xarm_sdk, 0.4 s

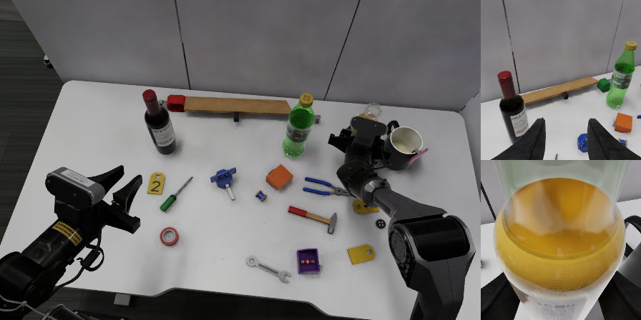R 534 -249 106, 84 -20 -50, -22 -97 1, 53. L 243 217 343, 88 -33 -33, -35 -94 0, 32. Camera -4 -7 938, 46 5 -89, 12 -99 0
right.set_servo_cartesian([533.6, -249.4, 105.5, 179.0, -59.9, -12.1])
right.set_gripper_position(453)
left.set_servo_cartesian([243.1, 217.4, 343.0, 179.5, -70.7, -20.2])
left.set_gripper_position(271)

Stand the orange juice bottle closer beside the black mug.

right.set_servo_cartesian([533.6, -249.8, 86.7, 179.1, -59.7, -12.8])
right.set_gripper_position(345)
left.set_servo_cartesian([243.1, 217.4, 343.0, 179.4, -70.7, -20.1])
left.set_gripper_position(277)
